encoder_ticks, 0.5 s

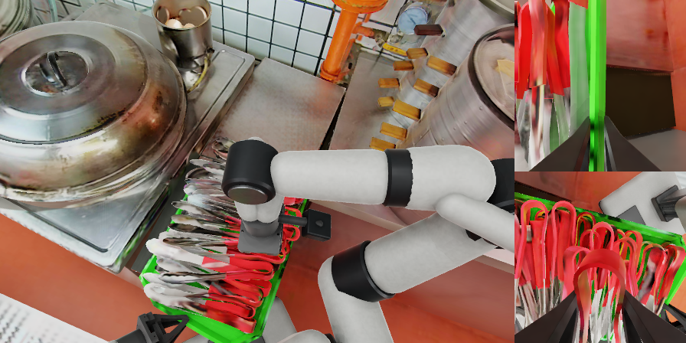R joints 2 146 85 -135 -15 -87 -2, 268 -102 192, -6 -16 -99, -84 54 -4, 34. L joints 55 43 45 -149 13 -68 -79, 224 102 -9, 9 -90 -43, -31 39 -87, 10. Torso joints 504. Base. Camera 125 28 764, 42 -27 -87, -43 -90 7
2068,3707,3009,518,1879,1060,2028,34,2679,2536,2556,355,2201,1271,1152,10,504,0,0,2048

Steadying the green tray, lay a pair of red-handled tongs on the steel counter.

2063,3704,3008,536,1848,1041,2053,0,2679,2536,2556,354,2201,1271,1152,0,504,0,0,2048
